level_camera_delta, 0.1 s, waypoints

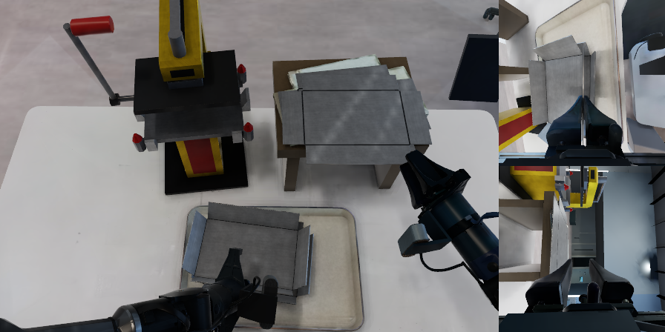R 243 602 334, -45 0 89, 1 -100 0, 28. L -31 779 181, 30 88 36, -14 42 -90, 2. Camera 878, -3 87 49, 100 3 0

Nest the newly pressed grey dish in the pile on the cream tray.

R500500501500499500501 L504497501502501498498
